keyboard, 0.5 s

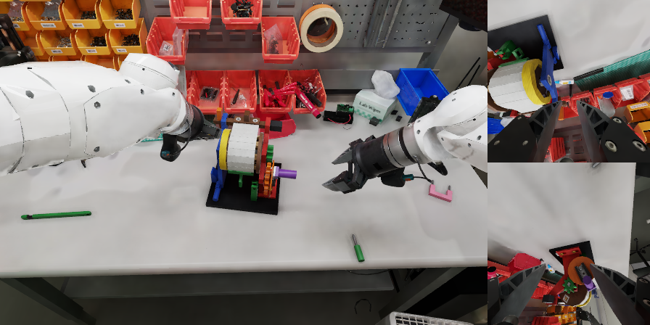R 202 515 439, -51 80 33, -49 4 -87, 72. L -108 454 519, 9 76 64, -94 -15 31, 23. Camera 672, 0 74 67, 100 0 0

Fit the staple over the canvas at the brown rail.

R> d38 f11 w2 k4 e9 l1 x1 L> a51 f17 s14 k3 e6 j5 x1
